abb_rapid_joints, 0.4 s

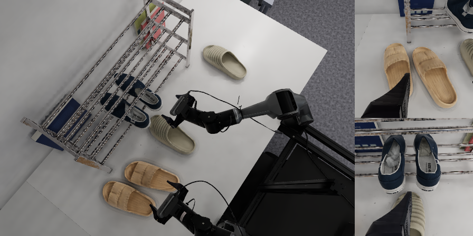R joints 46 122 -100 -59 44 79, 473 19 178, 82 2 -57, 3 -100 0, 98. L joints 17 57 -31 -46 21 54, 298 325 195, 80 -3 -59, -3 -100 0, 99. Camera 266 277 1193, 15 -22 -96, -82 -58 0
T_ROB_R: MoveAbsJ [46.1,121.9,-100.0,-58.6,44.4,78.9], vmax, fine, tool0;
T_ROB_R: g_MoveTo 98.5;
T_ROB_L: MoveAbsJ [17.1,57.5,-31.1,-45.8,21.3,54.1], vmax, fine, tool0;
T_ROB_L: g_MoveTo 99.1;

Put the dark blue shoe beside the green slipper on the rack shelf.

T_ROB_R: MoveAbsJ [46.4,121.4,-100.3,-58.1,45.1,78.5], vmax, fine, tool0;
T_ROB_R: g_MoveTo 99.8;
T_ROB_L: g_MoveTo 99.7;
